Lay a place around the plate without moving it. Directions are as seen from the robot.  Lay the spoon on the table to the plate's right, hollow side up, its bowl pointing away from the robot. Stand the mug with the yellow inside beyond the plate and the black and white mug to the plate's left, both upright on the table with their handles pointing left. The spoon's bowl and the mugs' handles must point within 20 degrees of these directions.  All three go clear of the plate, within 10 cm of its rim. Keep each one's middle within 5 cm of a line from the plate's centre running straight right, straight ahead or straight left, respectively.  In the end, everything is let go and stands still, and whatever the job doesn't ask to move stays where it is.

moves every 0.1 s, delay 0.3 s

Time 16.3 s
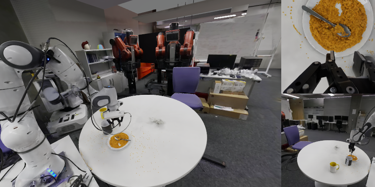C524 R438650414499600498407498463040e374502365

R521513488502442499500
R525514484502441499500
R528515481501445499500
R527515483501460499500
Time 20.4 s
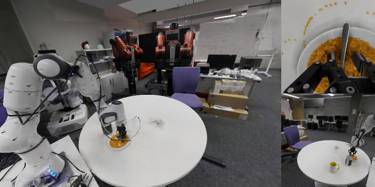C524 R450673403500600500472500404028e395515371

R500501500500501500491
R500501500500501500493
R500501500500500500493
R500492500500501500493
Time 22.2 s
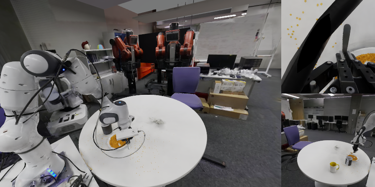C524 R462665385502600500400502493007e392511368

R501514484500554503493
R500518491500538502493
R501520497499525502493
R502517500499513501493
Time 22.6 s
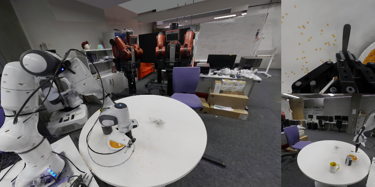C524 R464666378501600501415501553007e393512369

R502513502499507500493
R502509504500504499493
R502506503
R502503503
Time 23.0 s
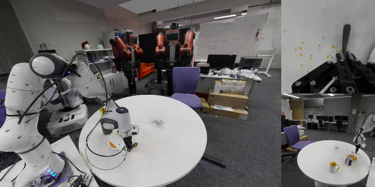C524 R463673376499600500427499568007e396516372

R502502502
R503500501500501500533
R503498501500500500533
R502497501500500500531
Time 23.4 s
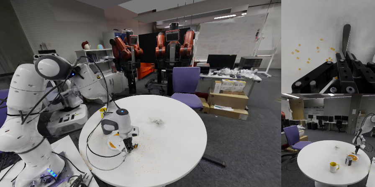C524 R463675377500600500428500570007e398518373

R501496501500500500522
R501496501500500500513
R501496501
R500496501
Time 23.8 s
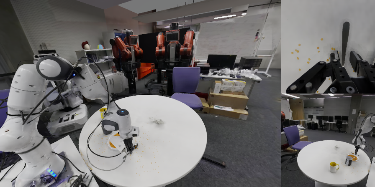C524 R464676377500600500428500570038e399518373

R500497500
R499497500
R499497500
R499497500
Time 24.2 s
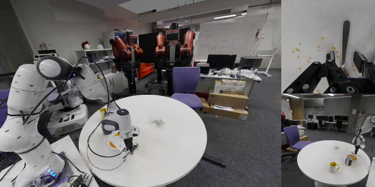C524 R464676377500600500429500570040e399518373

R498497500
R498497500
R498497499
R498497499
R497498499
R497499500
R496500500
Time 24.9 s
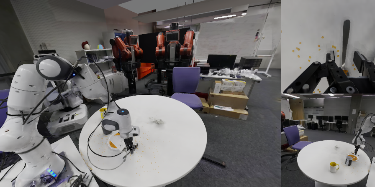C524 R465675377500600500428500570040e398518373

R497500500
R498500499
hold
hold
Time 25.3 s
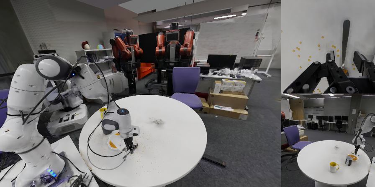C524 R464675377500600500428500570040e398518373

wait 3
R499488501
R499475502
R487459520
R475448539501499499500
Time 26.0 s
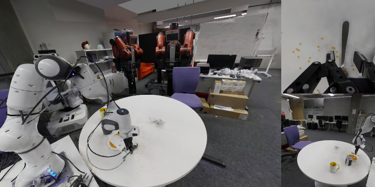C524 R464675377499600499428500570040e396517373

R461449559502497499500
R451454571502495500500
R447461574502492500500
R448466573501491500500
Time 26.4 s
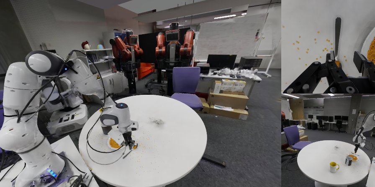C524 R460663385500600499427501569040e388511372

R450468571501490500500
R452469570501490499500
R453469571501489499500
R453469573501489500500
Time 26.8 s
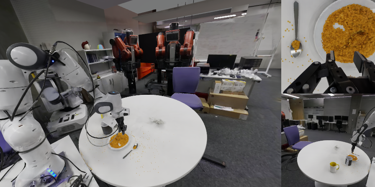C524 R442651411499600499420500560040e374503369

R453473576501488500500
R455476579500488500500
R456484582500488499500
R455491584500488499500
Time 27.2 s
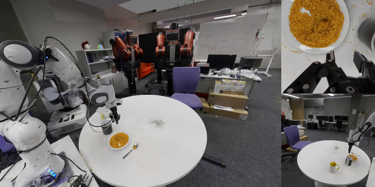C524 R428644429499600500414500552040e368501367

R455499585499488500500
R456507586499488500500
R457512588498489500500
R457515590498489500500
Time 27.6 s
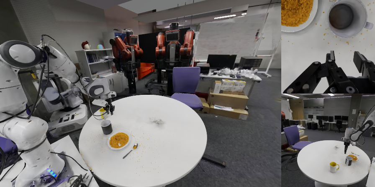C524 R413637451500600501409499541040e364501371

R459516587498491500500
R461516584499492500500
R470515568499494500500
R478515555499496500500
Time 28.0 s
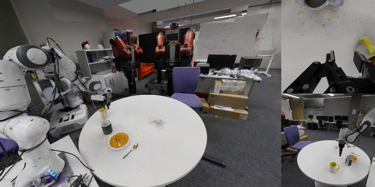C524 R398637473500600501405500530040e361506381

R489513536
R495512524
R498510516
R498509512
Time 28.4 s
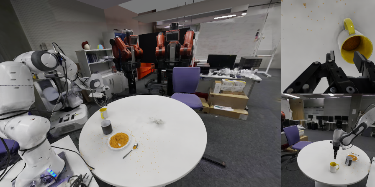C524 R390638488501600500403501525040e360511390

R498509511
R498509511
R498509510
R498507508
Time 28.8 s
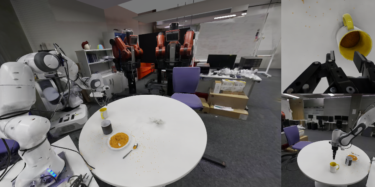C524 R390639489501600500403501525040e360512392

R499504504
hold
hold
R500497499
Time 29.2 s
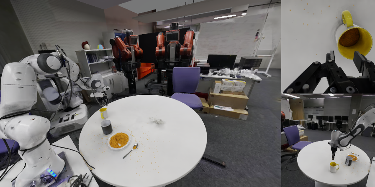C524 R390641492501600500403501524040e360514394

R499498498
R498498498
R498498498
R498498498
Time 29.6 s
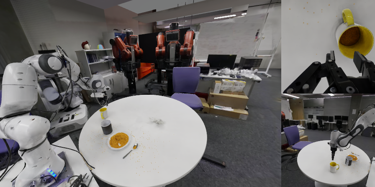C524 R390641492500600500403500525040e361515395

R499498498
R499498498
R499498498
R500506494
R502514491
R502532491
R503546493
R503550499
R503549504
R503539507503499500500
R503529509503499500500
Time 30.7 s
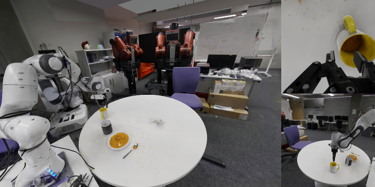C524 R390649488500600497403501525040e361516396

R503518510504499500500
R503512511504499500500
R503508511504499500500
R503508510503499501500
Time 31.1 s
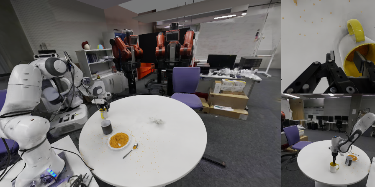C524 R390658487500600497403501525040e362520400

R503507510503499501460
R503507510503499501460
R503507509503499500462
R502506506502499500472
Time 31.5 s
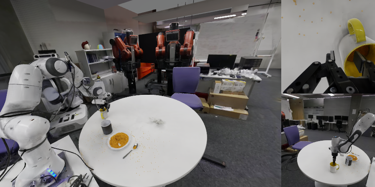C524 R390658487500600497403501525038e362520401

R500504503501500500482
R500501502500500500492
R501502499500500500495
R501502498499500500495
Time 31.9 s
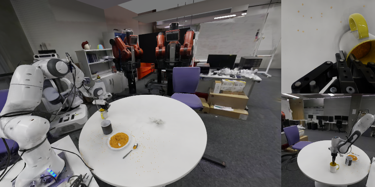C524 R390659490500600500403500525005e363521401

R501502498499500500495
R501502498
R501502498
R501502498
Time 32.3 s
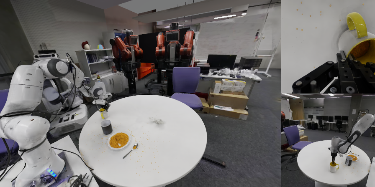C524 R390659490500600500403499525005e363521401

R501502498
R501502498
R501502498
R501491498
R502480497
R519469484499507500495
R536458470500513500495
R552459453500528500495
R557461439500540500495
R552468431500551501495
R546473430501557501495
R540477434502561501495
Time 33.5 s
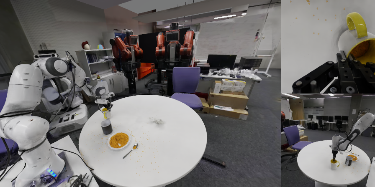C524 R406655482501600499410501543005e366518398

R537478439503562500495
R537479445504563499495
R537480449504563499495
R537480454504564499495
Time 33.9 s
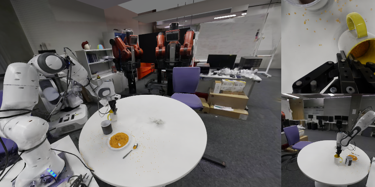C524 R423653462500600496447503585005e369514391

R538481458504564499495
R539481463504564499495
R540483466504563499495
R541485471504563499495
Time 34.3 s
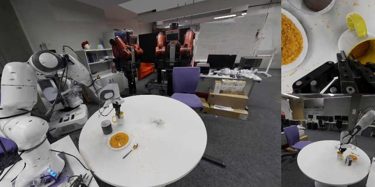C524 R438653446500600496506504600005e371512388

R542489474503562500495
R536494483503554500495
R531497491502547501495
R519502499502533501495
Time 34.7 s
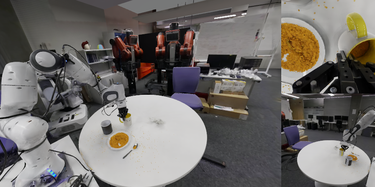C524 R452651435501600498563501578005e374513388

R510505504501522501495
R502504507501513502495
R499502507502508502495
R498500508502506501495
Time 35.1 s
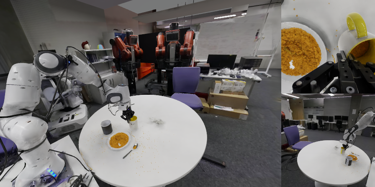C524 R461654430501600499586499550005e377516390

R497499509503505501495
R497498509503504501495
R498497510504504501495
R499497509504503500495
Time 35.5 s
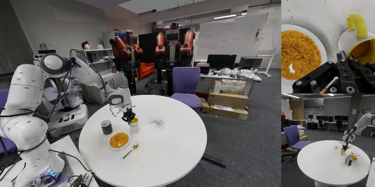C524 R461658430501600497588501547005e378519393

R500497509504503500495
R499498508503503500495
R499499508503502500495
R499499507503502500535
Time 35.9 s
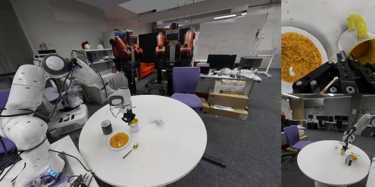C524 R461659430500600497589501546005e378519394

R498500507503502500535
R498499507503502500534
R499497507503502500525
R499495507503502499515
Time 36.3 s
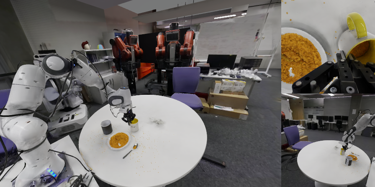C524 R461660430500600498589501545020e379520394

R499493507503502499506
R499494506
R497494504
R497494502
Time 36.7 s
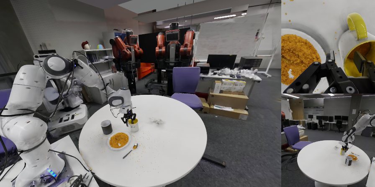C524 R461660431500600498589500545040e379520394

R497495500
R497496499
R496498498
R496499498
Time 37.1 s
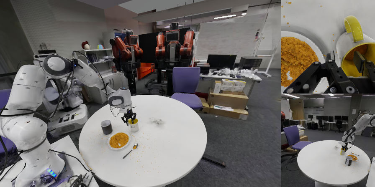C524 R461659433501600500590499545040e379520394

R496500498
R498501498
hold
hold
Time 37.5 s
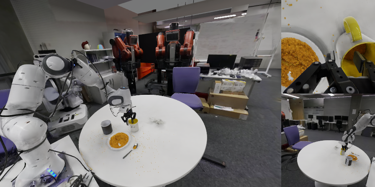C524 R461659433500600501590499544040e379519393

hold
hold
hold
R501490500
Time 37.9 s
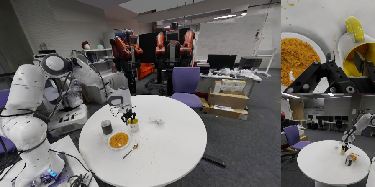C524 R460658432500600501590499544040e378518392

R501479500
R501455500
R500433498
R496428496
R492431495499500503500
R490454494499500503500
R490476493498500503500
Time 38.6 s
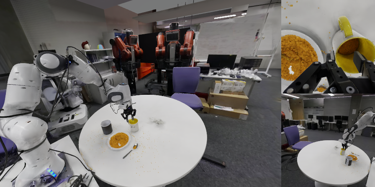C524 R463642434503600501590497544040e375513386

R492493492497500503500
R494501493496500502500
R496503494496499502500
R497501495497499502500
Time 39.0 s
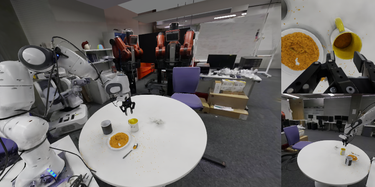C524 R462633434502600503590497544040e373508380

R499500496
R501500497
R502500499
R502500500
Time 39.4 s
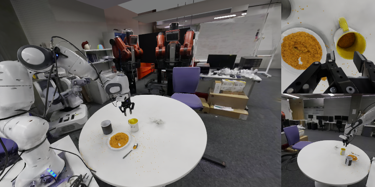C524 R460634432500600501590499544040e372507380

R502500502
R503500502
R503501502
R502501501
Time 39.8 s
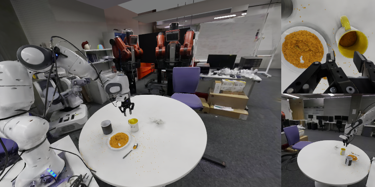C524 R460634432500600501590500544040e372507380

R501501500
hold
hold
hold
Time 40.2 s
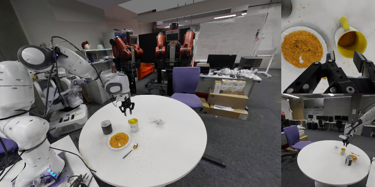C524 R460634432500600500590500544040e372508380

hold
hold
hold
hold
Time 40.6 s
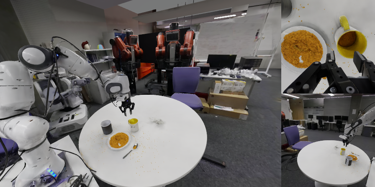C524 R461634432500600500590500544040e372508381

hold
hold
hold
hold
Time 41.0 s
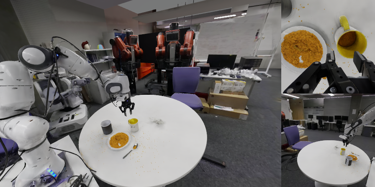C524 R461634432500600500590500544040e372508381

hold
hold
hold
hold
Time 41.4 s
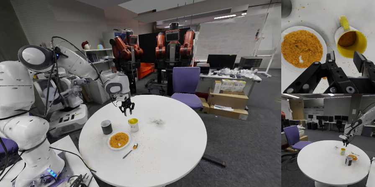C524 R461634432500600500590500544040e372508381

done
